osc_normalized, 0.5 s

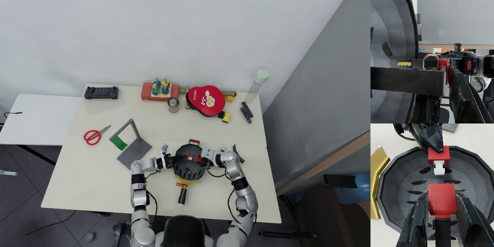R 364 -41 151, 11 79 -61, 99 -14 -1, 26. L 371 30 149, 34 -94 -7, 0 -7 100, 11. Camera 46 19 1061, 49 2 -87, 7 -100 2

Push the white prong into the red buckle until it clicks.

[0.008, 0.059, -0.016, -0.015, 0.005, -0.010, 0.63, 0.000, 0.000, 0.000, 0.000, 0.000, 0.000, 0.99]
